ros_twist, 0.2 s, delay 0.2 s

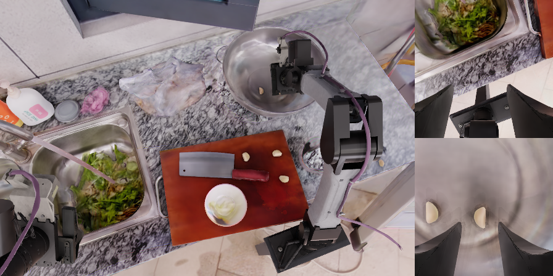R 468 -441 28, 55 -12 -83, -21 -98 0, 44. L 188 227 272, 53 -23 -82, -41 -91 -1, 64. Camera 46 -25 859, 37 -13 -92, -34 -94 0

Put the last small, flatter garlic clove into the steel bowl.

right_twist: {linear: {x: -0.143, y: -0.013, z: 0.252}, angular: {x: -0.04, y: 0.08, z: 0.05}}
right_gripper: {position: 0.044}
left_twist: {linear: {x: 0.000, y: 0.000, z: 0.000}, angular: {x: 0.00, y: 0.00, z: 0.00}}
left_gripper: {position: 0.064}
